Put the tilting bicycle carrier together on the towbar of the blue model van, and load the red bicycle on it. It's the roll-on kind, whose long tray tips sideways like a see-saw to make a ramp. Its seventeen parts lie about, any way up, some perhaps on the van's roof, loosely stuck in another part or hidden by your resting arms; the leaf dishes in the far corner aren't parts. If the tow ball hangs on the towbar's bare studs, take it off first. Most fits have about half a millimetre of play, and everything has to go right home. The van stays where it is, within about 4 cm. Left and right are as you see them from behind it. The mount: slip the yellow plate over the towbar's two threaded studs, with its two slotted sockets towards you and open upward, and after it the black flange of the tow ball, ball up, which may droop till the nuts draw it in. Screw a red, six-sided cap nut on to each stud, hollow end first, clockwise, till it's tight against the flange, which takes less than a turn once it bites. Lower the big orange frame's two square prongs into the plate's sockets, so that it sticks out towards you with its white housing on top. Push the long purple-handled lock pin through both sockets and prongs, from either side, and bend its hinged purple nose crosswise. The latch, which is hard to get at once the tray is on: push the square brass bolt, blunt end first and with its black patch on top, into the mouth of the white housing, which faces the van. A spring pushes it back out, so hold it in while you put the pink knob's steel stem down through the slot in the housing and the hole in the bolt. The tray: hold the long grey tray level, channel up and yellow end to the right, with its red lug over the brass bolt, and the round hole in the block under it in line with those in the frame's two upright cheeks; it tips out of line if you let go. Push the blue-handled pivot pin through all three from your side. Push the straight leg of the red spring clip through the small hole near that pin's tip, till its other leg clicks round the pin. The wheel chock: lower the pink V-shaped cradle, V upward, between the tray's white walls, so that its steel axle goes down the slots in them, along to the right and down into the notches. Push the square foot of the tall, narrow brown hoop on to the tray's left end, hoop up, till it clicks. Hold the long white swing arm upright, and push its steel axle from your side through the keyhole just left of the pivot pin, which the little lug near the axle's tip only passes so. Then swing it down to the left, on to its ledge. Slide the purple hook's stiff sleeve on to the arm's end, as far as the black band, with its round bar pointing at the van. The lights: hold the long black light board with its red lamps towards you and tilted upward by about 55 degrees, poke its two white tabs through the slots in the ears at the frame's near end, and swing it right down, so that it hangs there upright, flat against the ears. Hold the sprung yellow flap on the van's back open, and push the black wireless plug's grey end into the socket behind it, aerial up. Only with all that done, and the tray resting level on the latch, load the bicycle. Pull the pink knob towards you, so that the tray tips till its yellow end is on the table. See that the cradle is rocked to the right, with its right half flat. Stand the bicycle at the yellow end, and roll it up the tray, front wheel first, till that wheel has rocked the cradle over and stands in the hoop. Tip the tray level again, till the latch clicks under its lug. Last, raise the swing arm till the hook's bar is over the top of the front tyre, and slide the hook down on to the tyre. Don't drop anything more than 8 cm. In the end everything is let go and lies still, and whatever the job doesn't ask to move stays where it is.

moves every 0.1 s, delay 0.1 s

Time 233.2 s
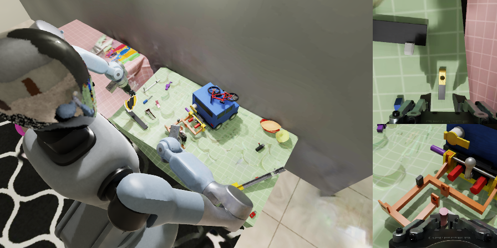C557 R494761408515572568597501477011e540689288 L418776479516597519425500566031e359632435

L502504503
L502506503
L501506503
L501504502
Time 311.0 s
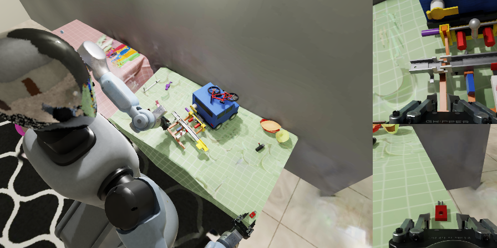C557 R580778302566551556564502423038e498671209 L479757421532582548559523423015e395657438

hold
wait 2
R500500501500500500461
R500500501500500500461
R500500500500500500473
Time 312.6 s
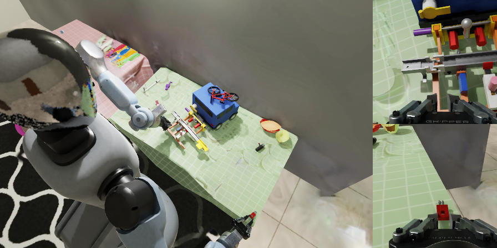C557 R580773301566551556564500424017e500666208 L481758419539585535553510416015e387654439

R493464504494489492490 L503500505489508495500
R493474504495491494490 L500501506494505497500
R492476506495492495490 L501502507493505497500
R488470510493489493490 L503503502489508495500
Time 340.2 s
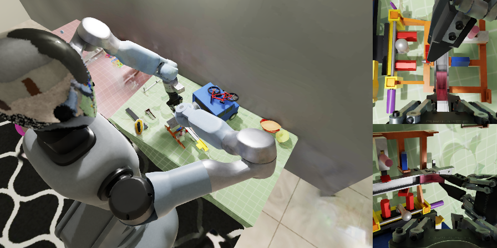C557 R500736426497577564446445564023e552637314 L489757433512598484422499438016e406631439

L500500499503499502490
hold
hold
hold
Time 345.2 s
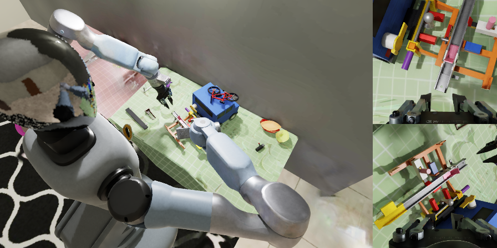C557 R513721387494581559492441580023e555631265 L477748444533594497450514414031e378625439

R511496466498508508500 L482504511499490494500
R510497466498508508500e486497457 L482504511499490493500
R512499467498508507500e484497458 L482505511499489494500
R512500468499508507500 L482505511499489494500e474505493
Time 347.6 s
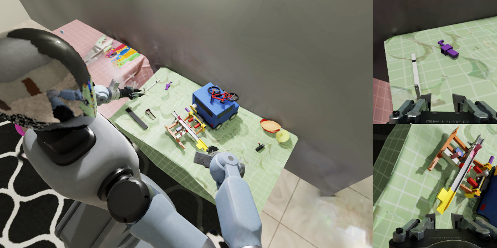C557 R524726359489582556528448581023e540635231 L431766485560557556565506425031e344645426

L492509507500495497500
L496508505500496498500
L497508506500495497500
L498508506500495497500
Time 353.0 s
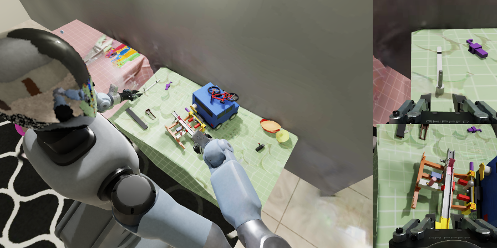C557 R514726376481579559566465567023e549642247 L427773491555551566577500436031e349654428

R504501498497500498500e504488508
R505501497497500498500e503489507
R505501498498500498500e503491505
R504502498498500498500e502493504
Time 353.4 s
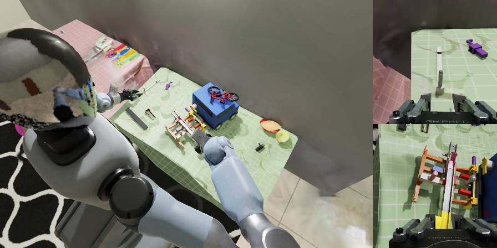C557 R516727375484581556565466568023e550637249 L427773491555551566577500436031e349654428

R503501498e501494503
R502500499e501496502
Re501498501
hold
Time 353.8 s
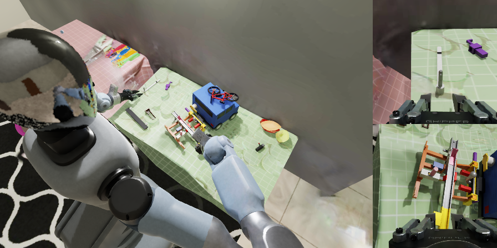C557 R516727375484582555564466569023e550636250 L427773491555551566577500436031e349654428

hold
hold
hold
R502500498499500499500e500498499
R510499493499501498500e497495494
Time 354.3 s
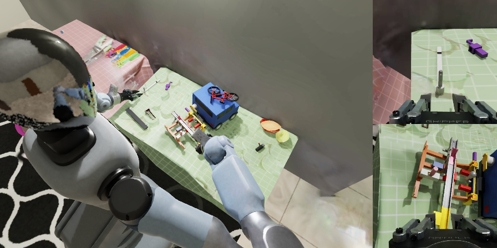C557 R517727374485582555564466569023e550635249 L427773491555551566577500436031e349654428

R520498485498501497500e493492485
R528497477497502495500e489491477
R534496472497503495500e485491472
R533496467497503496500e481494467
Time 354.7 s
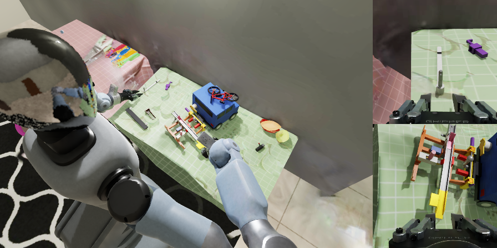C557 R527726365491585552564465569023e546633241 L427773491555551566577500436031e349654428

R532496466498504496500e477500464
R527496467498504497500e475507464
R517497470499503500500e474515467
R507499476e474522470
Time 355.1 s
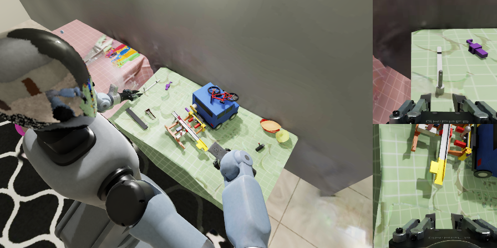C557 R539725352496587550566465566023e537636228 L427773491555551566577500436031e349654428

R499502481501501502500e475529475
R490501492503499504500e477539481
R484500502505497505500e481543488
R481501507504496504500e486539496
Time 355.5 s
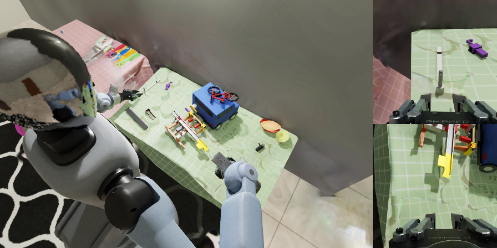C557 R536726346492585552567467566023e528648220 L427773491555551566577500436031e349654428

R481501510503496503500e491534501
R481499512504496503500e494529504
R484499510503496502500e496522504
R490499506501497501500e498513504
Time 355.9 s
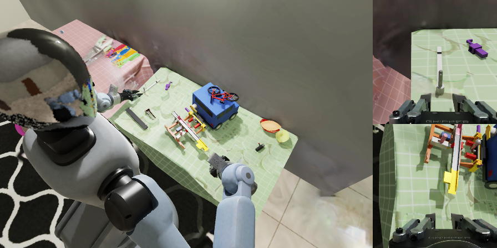C557 R529727350485583554565467568023e525660220 L427773491555551566577500436031e349654428

R495498503e500505502
R498499501
hold
hold
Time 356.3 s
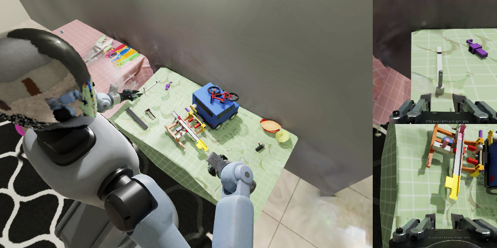C557 R528727350484582554564467569023e524662220 L427773491555551566577500436031e350654428

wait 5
L509501512
L518503523
L516500519
L512499517
L511502517e504508500
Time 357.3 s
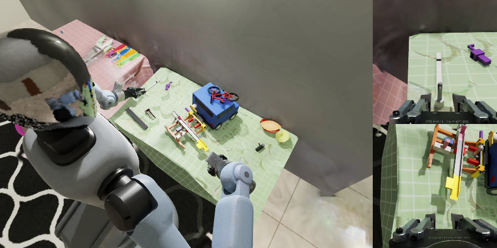C557 R528727350484582554564467569023e524662220 L432774498555551566577500436031e353656429

L514500518e504509500
L507501510
L504504507
L505506506
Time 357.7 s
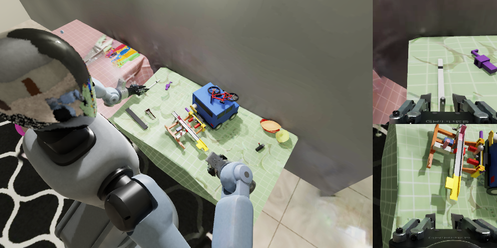C557 R528727350484582554564467569023e524662220 L437775503555551566577500436031e355659430

L506505507
L503503504
L502503503
L502504503
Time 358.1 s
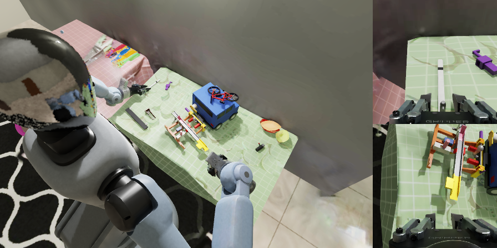C557 R528727350484582554564467569023e524662220 L439776505555551566577500436031e357661430

L503504504e499506498
L503503504e498506497
L502503504
L503503502
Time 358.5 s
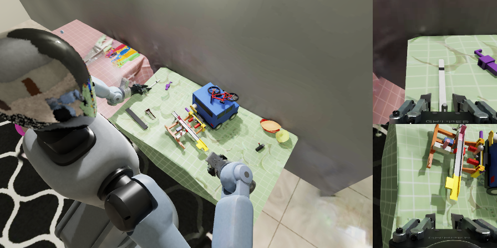C557 R528727350484582554564467569023e524662220 L440777507555551566577500436031e358663430

L501502501
hold
hold
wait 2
L500501500499500500469
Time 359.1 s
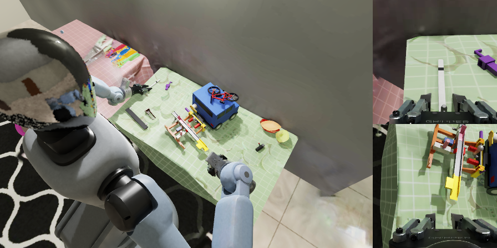C557 R528727350484582554564467569023e524662220 L440778507555551566577500436031e358663430

L500500500499500500469
L500499501500500500480
L500499501500500500492
L500499500500500500492
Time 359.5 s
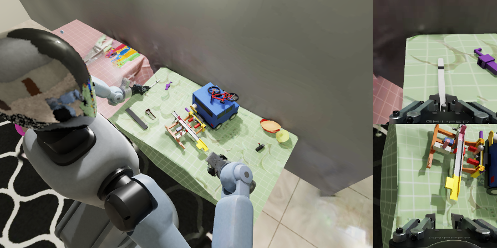C557 R528726351484582554564467569023e527662223 L440777507555551566577499436009e357662430

L500499500500500500492
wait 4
R495492511500499500505 L500493500
R489483523499497501505 L500486500
R489480525499496500500 L500484501
R490488528500497500500 L501486494504502501492
R488497533500497501500 L501486488508505502492
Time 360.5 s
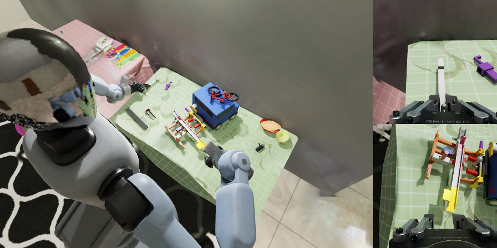C557 R523721360481583552562468572027e532666231 L440771507555550567576502435009e355660430

R487500535499497501500 L501488484509506502492
R493499523 L500493491505504502492
R493501522500499500500 L502495489505504502492
R491506528499498500500 L504491487509505502492e493503496
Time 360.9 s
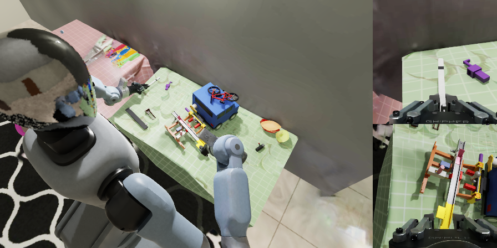C557 R519722371480584551559469574027e536678245 L441767503559544568571512431009e353658429

R485506533499497502500 L504492482509505502492e492504495
R493503521 L501496488505503501492
R494506521499499500500e508502524 L503496488505504501492
R491509527499498500500e509504532 L504492487508505502492
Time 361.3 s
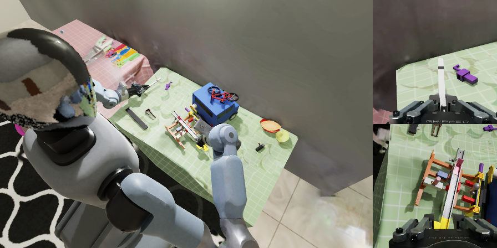C557 R514724381477584549557471577027e538684258 L442764498562538568566522428009e351659428

R487510531499497501500 L504494482508505503492
R494507520 L502497487505503502492
R494510520498499501500 L503498487505504501492e495505495
R492514526498498500500 L505495485508505502492e494506495
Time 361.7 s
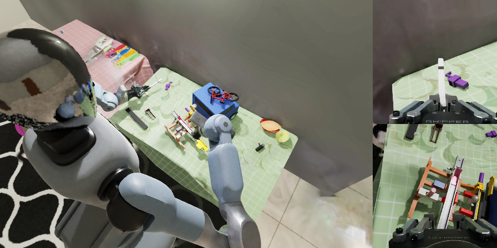C557 R509727392474584547555473579027e540686270 L445761492566532568560532426009e351659427

R488516530498497501500e502505534 L504495483509505503492
R494510518e503499520 L503497488505503502492
R496514516499499500500 L503498489505503502492
R493522520499498501500 L505495485508505502492
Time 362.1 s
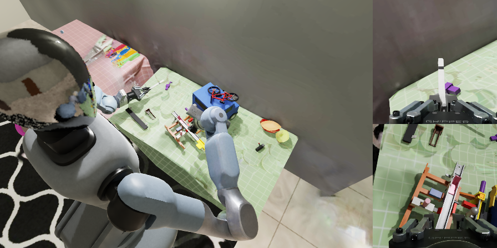C557 R504733402472585545551474582027e540689282 L447757487570526567553544428009e350660426

R490527523498498501500 L505496481509506503492
R498518514 L504500486505504502492
R501506505 L506498484507505502492e496506496
R503501501 L510492477513508504492e496507495
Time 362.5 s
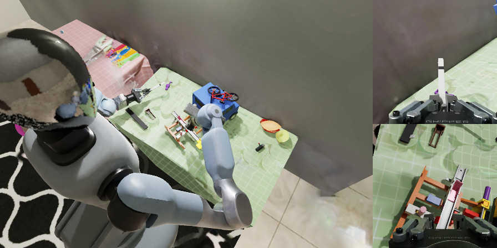C557 R502739407471585543550476583027e538691287 L449755481574521564546553429009e349661426

R502501500 L509492474514508504492
R502501500 L510492473513508504492
R502501500 L511494472513509504492
L512493472514509504492
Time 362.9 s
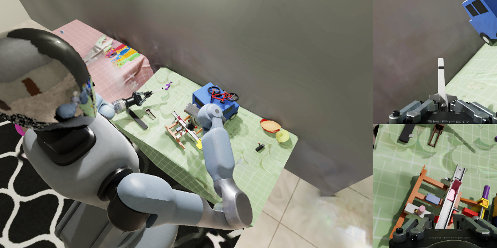C557 R502739407471585543550476583027e538691287 L453751471581512558534571438009e349663425

L511494473514509504492
L512494472514509504492
L511494473514509504492
L512494473513509504492
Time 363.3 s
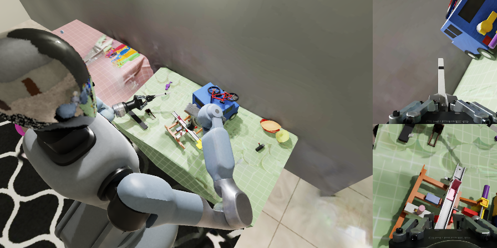C557 R502739407471585543551476583027e538691287 L458747460587505548522585452009e350664425

L512493474514508504492
L514492473514509504492
Re503496500 L514493473514509504492
Re504495500 L514493475514509504492
